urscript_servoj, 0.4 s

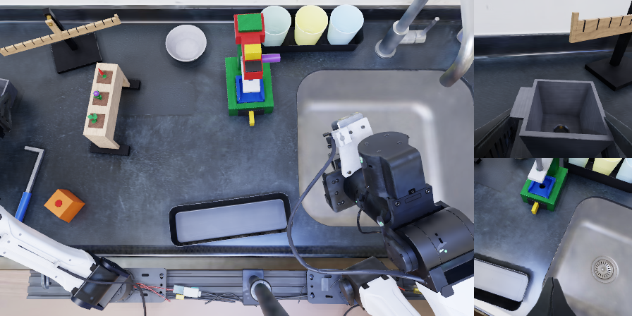R joints 23 51 67 -68 1 0, 216 -160 255, 56 23 -80, 38 -92 0, 0. L joints 54 131 66 42 64 20, 410 556 58, 96 -19 -19, -19 -98 1, 65. Camera 60 0 885, 24 0 -97, 1 -100 0
servoj([0.4060, 0.8875, 1.1701, -1.1792, 0.0099, 0.0010]) # right
rq_move(255) # right
servoj([0.9440, 2.2798, 1.1537, 0.7395, 1.1088, 0.3575]) # left
rq_move(81) # left

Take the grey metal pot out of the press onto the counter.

servoj([0.9445, 2.3583, 1.1748, 0.8127, 1.1649, 0.3637]) # left
rq_move(192) # left
